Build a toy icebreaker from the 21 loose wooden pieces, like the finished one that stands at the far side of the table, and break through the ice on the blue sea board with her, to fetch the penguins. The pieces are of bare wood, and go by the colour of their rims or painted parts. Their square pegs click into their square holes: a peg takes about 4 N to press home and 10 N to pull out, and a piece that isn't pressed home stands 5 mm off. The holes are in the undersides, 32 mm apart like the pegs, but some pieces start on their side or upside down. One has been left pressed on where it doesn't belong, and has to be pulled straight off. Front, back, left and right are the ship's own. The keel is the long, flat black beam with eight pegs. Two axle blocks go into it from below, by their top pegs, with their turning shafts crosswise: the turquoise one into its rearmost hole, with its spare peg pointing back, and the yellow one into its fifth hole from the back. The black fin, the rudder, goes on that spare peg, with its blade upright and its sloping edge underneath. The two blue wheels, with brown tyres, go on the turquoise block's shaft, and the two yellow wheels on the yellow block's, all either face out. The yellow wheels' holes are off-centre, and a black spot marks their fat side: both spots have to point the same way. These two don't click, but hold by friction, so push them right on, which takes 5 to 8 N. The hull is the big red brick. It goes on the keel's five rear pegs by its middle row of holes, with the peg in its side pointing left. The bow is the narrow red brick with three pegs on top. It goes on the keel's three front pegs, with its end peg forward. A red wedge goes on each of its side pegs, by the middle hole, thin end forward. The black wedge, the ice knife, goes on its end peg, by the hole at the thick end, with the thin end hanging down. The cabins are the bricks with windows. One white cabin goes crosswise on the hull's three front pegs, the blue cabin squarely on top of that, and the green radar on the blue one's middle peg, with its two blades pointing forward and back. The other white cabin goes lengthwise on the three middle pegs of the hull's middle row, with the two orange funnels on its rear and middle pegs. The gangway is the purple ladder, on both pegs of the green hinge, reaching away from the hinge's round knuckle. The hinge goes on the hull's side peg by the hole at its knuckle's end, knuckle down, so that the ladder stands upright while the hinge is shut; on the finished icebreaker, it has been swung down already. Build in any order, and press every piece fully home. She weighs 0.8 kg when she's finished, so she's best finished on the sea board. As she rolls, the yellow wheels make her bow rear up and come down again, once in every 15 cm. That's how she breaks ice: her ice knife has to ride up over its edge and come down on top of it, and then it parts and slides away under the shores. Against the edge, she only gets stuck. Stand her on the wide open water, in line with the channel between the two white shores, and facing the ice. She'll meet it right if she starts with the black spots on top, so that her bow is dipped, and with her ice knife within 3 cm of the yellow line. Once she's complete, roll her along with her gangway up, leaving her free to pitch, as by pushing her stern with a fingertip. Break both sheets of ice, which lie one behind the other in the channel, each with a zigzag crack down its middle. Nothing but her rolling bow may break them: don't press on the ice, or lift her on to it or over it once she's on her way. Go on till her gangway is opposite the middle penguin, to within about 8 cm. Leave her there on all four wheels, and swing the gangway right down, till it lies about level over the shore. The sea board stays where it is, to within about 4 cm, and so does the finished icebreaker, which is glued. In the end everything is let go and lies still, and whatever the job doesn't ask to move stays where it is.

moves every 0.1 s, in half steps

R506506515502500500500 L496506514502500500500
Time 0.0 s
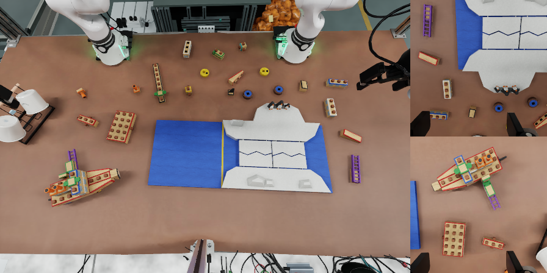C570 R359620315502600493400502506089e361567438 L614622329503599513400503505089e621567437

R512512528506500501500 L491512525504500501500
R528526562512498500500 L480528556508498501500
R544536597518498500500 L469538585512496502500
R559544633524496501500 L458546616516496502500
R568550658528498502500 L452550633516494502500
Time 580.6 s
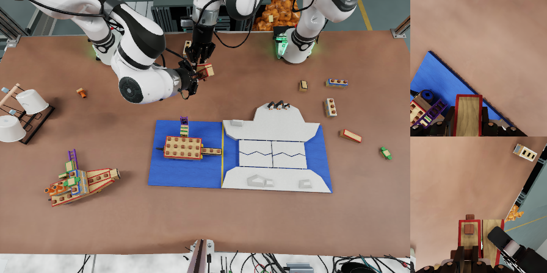C570 R488668377543567560470448580012e372583408 L487672388483593467577533554032e603567449

R501496506 L515514478
R501498506 L515514480
R501496506 L515512480
R501496506 L509504491501494496490
R501496506 L506496503503492496490
R501496506 L503492508503492496490
R501496504 L500488514503492496490
R502498502 L503488510503492496490
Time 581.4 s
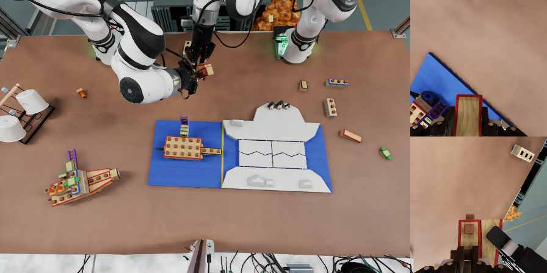C570 R488668378542567562469447579013e372583408 L487672389483593467578533553032e603567449

R504498499 L503490508503492496490
R504498497 L503490506503492496490
R503498496 L503490504503492496490
R503498496 L503490504503492496490
R503498496 L503490504503492496490
R503500496 L501492506503492496490
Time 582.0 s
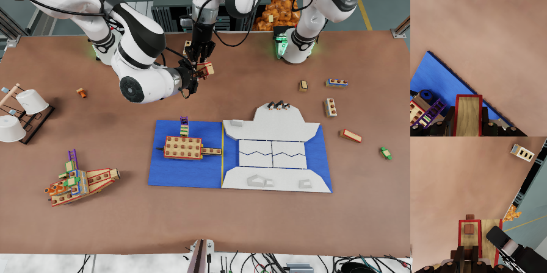C570 R489667378542566562469447579013e372583408 L488671389485593467577532555032e603567449

R501502496 L499494506502494498490
R499506496 L497498506
R497506496 L496500503
R497508494 L496500503
R495508493 L496500503
R495508493 L496500503
R495508493 L496500503
R497508494 L496500501
R495508493 L496500501
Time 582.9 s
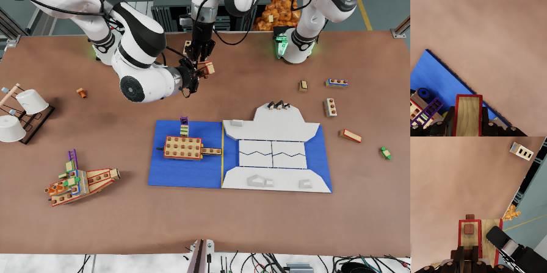C570 R489667378543566562469447579013e372583408 L488671389486594468576531557032e603567449

R495508493 L496500501
R497506494
R497506492
R497506492
R497504494
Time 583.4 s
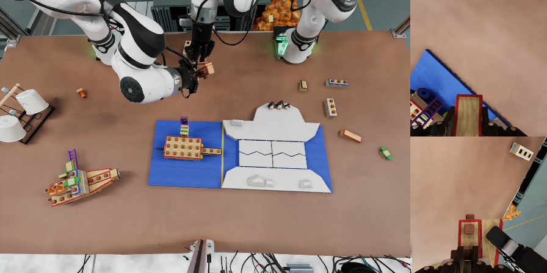C570 R489667378543566562469446578013e372583408 L488671389486594468576531557032e602567449

R499504494
R499504494 L499498504
R499504496 L499498504
R499504496 L499498504
R499504496 L499498504
R499504496
R499504496
R499504496
R499504496
R499504494
R498502484496504499490 L490490511500502502490
R497502473496508499490 L481482520499504506490
R497506449492514499490 L461466537497508510490
R494510425488518498490 L441452553496514514490
R496510427488518498490 L443454553496514514490
R499496464494508497490 L467474536499508508490
R520490517504490497490 L515504506501496494490
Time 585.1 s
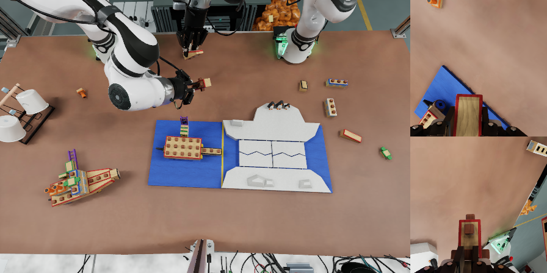C570 R486671367548569554478449583013e371583407 L479663398478592467577537552032e603567451

R540494552510476497490 L548522486504486484490
R541494554510476497490 L549526482504486484490
R537488541509480495490 L537518483504490488490
R528482520507488495490 L524514485501496492490
R517476508506490497490 L520512485501498494490
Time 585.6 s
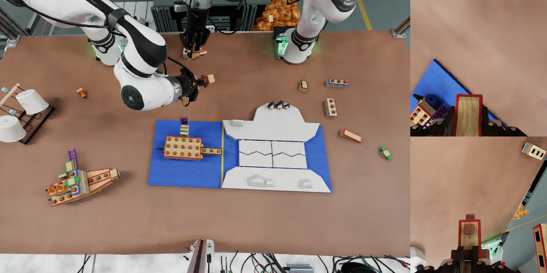C570 R489674372545567559473447581013e373585405 L483664398484593468576533556032e603567452

R513474506504492497490 L518512486501498494490
R513472510504492497490 L518512486501498494490
R513476510504494497490 L514510486
R513484510502494498490 L509508491
R509492507 L504508497
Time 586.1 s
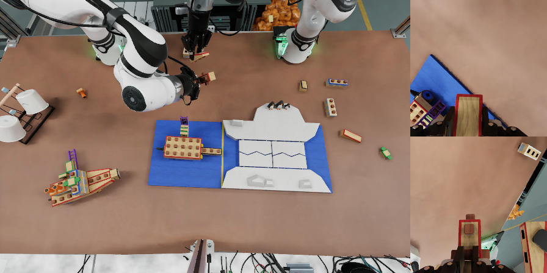C570 R490671373543566561470447579013e373586404 L485665396486594468575531558032e604567451

R506498503 L500506500
L499506504
L498506502
L500506500
L500506500
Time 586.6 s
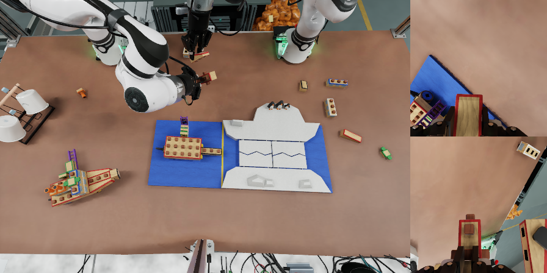C570 R491671373543565562469446578013e374587403 L485665396486594468576531557032e604567451

L498506500
L498504500
L496502499
L496502499
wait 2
L496500499
L496498499
L496498499
L507486495500496502490
L517474492501492504490
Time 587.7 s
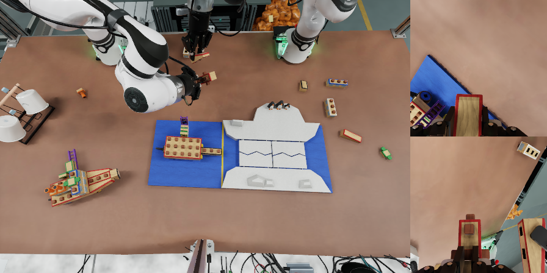C570 R491671373543566562469446578013e374587403 L486666396487594468576530558032e604567451

L545446482503480508490
L572416473502470512490
L614398463506448519490
L649392459507428523490
L665414461509416525490
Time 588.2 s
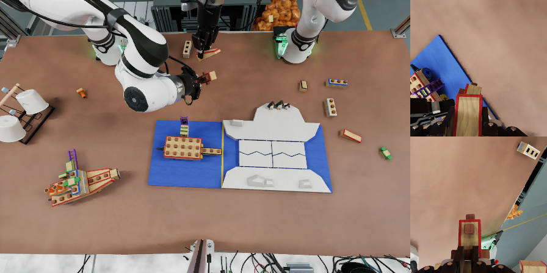C570 R491670373543566562469446578013e374587403 L496653388486594469556534576032e613565455

L668438466510410528490
R499510504494498501490 L657466470512408530490
R501518506486496502490 L647486473514408530490
R505536511467488506490 L634496475512412530490
R510554513451482508490 L624500478512416528490
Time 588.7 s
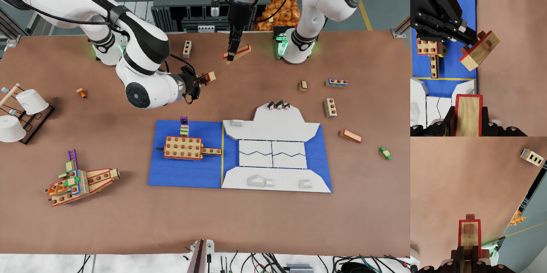C570 R490673373539571558468451581013e375586405 L520647380487594468501532595032e629565464

R518570517436472512490 L601498481509428525490
R519578521425464514490 L583496483507438523490
R517582520423458518490 L567496485506448519490
R514584516422456522490 L557496483506452519490
R511584511426454526490 L567500483505448521490
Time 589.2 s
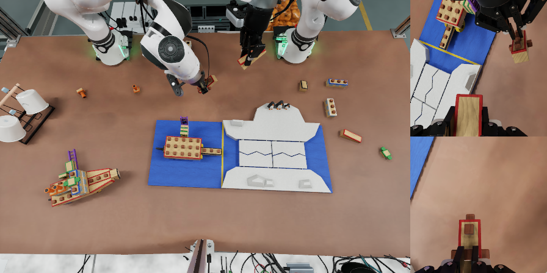C570 R493686378520593532453481586013e382582413 L532647375488594468467526591032e633566469

R511582510430454529490 L581502483507442523490
R515580510433454531490 L603530483507432525490
R517580510437454534490 L621558486508426527490
R520580513441454537490 L618588491507436525490
R524582515446454541490 L607610498505446523490
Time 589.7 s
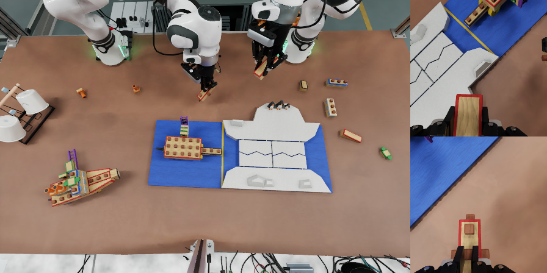C570 R493701380491598485428504570013e395583421 L549656368488594469430514570032e636567474

R522586515454460542490 L586618505504460519490e510510534
R525586509462466541490 L569620511502468514490e498504518
R526586501474476531490 L559616512500476512490
R525586497485484522490 L549614511501480508490
R521580493494492511490 L539612507501482506490
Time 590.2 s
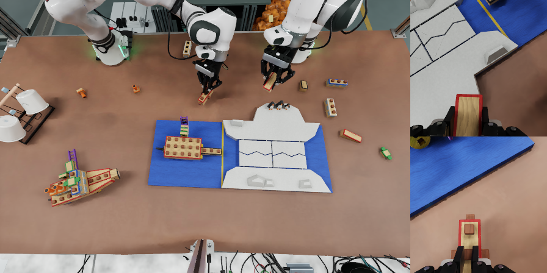C570 R495714384476589461416502555013e409591423 L562678368486594468418507557032e634567475

R515572490497496506490 L534610504501484504490
R513558492e535536497 L526592501502488502490
R514548498 L520572501500492500490
R518536502 L510544501
R519526507 L504522503
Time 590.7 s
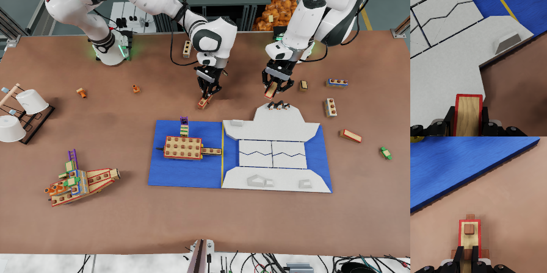C570 R494720382474588460417500555013e412595421 L566692368486594469415505553032e629565468

R519522507 L499510504
R520522505 L499504504
R518522504 L499502504
R518522504 L501502504
R516522504 L501504504
